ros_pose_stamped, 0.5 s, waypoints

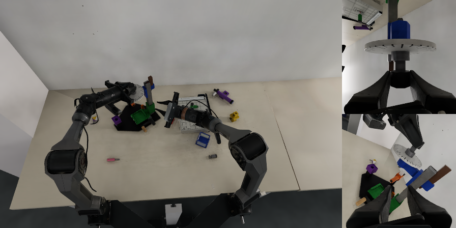R 401 28 207, 51 82 -26, 79 -32 53, 25. L 474 150 267, 66 -65 -37, 70 72 0, 30. Camera -130 5 992, 53 -3 -85, -6 -100 0
right_pose: {position: {x: 0.4013, y: 0.0277, z: 0.2071}, orientation: {x: -0.554, y: -0.567, z: -0.595, w: 0.134}}
right_gripper: {position: 0.0251}
left_pose: {position: {x: 0.4737, y: 0.1500, z: 0.2671}, orientation: {x: 0.312, y: 0.768, z: -0.212, w: 0.517}}
left_gripper: {position: 0.0298}

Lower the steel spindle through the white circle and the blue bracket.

right_pose: {position: {x: 0.4012, y: 0.0278, z: 0.2072}, orientation: {x: -0.554, y: -0.566, z: -0.595, w: 0.134}}
right_gripper: {position: 0.0245}
left_pose: {position: {x: 0.4742, y: 0.1498, z: 0.2498}, orientation: {x: 0.313, y: 0.770, z: -0.212, w: 0.514}}
left_gripper: {position: 0.0000}
